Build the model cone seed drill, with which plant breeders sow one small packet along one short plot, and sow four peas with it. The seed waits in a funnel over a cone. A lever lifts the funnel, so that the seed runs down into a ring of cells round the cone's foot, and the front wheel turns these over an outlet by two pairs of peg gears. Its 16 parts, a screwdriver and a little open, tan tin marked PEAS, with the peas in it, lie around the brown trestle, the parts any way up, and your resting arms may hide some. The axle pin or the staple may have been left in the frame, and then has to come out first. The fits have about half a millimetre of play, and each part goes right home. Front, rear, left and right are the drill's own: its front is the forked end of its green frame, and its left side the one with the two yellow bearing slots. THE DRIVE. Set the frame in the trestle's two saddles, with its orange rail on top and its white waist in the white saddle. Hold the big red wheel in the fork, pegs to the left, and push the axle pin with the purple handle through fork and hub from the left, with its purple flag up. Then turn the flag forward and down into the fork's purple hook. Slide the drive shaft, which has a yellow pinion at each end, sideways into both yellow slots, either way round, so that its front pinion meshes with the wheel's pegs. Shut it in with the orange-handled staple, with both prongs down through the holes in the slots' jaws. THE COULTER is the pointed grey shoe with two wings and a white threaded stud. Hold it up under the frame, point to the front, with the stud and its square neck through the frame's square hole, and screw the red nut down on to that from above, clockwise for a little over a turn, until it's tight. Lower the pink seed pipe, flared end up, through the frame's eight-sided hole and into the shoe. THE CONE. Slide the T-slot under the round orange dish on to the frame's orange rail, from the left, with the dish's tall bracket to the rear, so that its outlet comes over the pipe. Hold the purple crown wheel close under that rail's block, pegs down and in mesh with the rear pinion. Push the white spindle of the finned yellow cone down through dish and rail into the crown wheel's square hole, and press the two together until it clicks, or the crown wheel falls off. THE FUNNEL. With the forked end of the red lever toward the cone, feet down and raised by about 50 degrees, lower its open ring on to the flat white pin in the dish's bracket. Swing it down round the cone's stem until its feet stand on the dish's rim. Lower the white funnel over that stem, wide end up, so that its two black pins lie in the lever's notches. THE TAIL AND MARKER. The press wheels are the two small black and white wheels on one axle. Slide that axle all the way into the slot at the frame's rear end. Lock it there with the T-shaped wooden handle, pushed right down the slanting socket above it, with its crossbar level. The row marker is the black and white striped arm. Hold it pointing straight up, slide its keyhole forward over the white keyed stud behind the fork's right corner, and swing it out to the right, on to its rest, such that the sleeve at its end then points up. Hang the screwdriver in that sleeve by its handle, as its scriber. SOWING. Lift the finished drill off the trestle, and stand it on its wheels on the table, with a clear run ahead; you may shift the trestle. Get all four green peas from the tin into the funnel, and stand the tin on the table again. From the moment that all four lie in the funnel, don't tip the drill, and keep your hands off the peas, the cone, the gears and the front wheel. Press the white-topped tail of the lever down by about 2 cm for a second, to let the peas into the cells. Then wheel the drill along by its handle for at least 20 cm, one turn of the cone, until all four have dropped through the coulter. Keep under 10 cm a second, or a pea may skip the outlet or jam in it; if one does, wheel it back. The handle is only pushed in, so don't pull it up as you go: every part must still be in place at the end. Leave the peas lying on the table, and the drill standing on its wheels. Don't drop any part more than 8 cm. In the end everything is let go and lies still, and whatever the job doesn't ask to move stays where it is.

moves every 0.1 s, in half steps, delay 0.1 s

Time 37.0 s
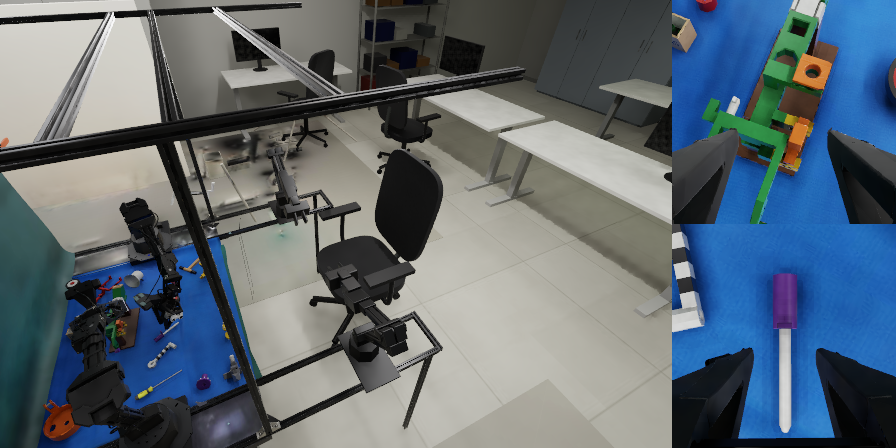C539 R331784434473587460419501558033 L300738416455569557579501562047

R495492497
R498496499
hold
hold
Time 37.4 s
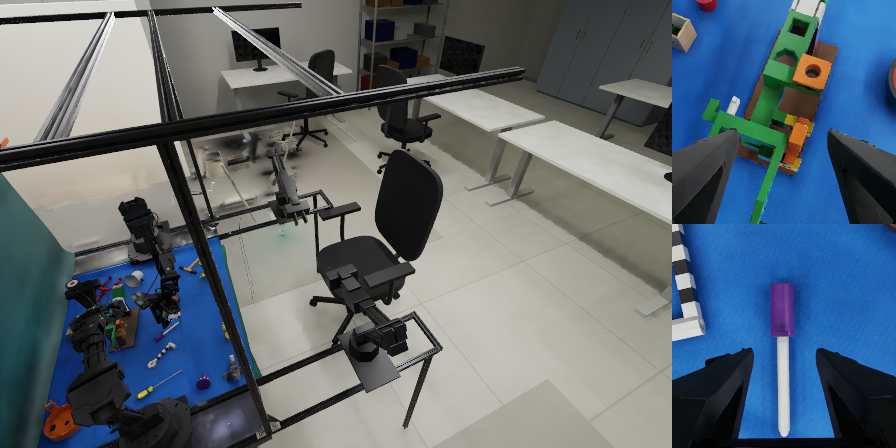C539 R330783433473587459419502559033 L300738416455569557579501562047

hold
R503496517507500508495
R506492529511502514495
R513488533512502517500
R521492530511498514500
R526502521508496511500
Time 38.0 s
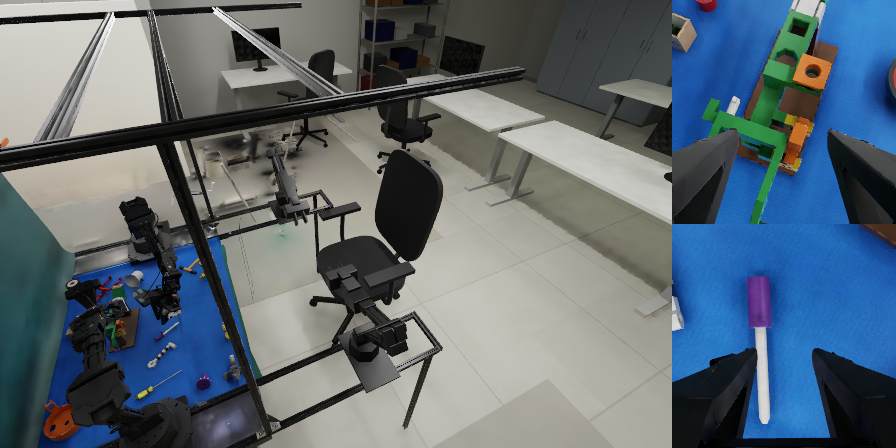C539 R329780437465587464421494561029 L300738416455569557579501562047

R524510509508496506500
R525514503506496505500
R523514502505496504500
R525514503505496503500
